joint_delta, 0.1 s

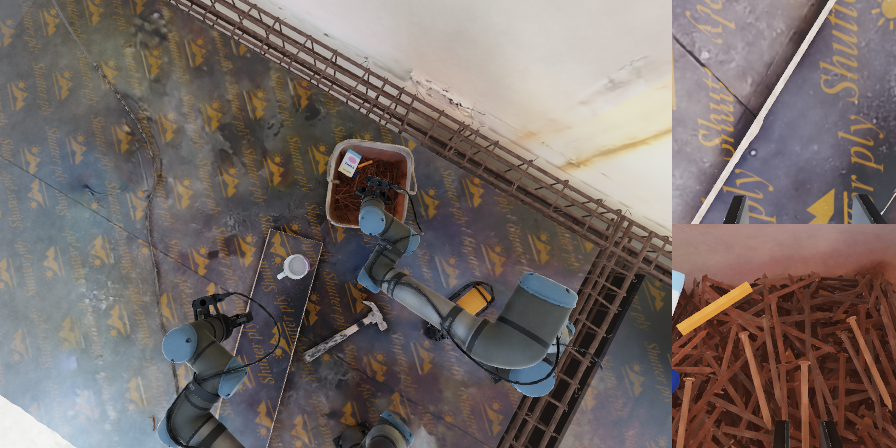R joints -64 -128 -86 -45 63 71, 763 -221 58, 34 -37 -87, -74 -68 0, 19. L joints -68 -111 -80 -87 85 35, 618 379 212, -7 -14 -99, -23 -96 15, 60. Camera 637 19 1281, 7 -4 -100, -51 -86 0

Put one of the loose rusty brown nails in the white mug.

R500499499502500500481
